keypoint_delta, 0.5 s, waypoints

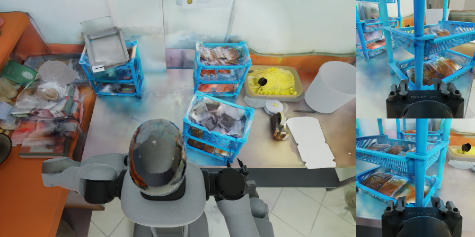R 298 1098 396, -11 41 90, 99 0 12, 55. L 33 1099 501, 78 35 52, 55 -1 -83, 55. Camera 1193, 0 86 51, 100 0 0

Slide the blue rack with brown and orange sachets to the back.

R498511523537500504458500496 L518509515478499534522498468
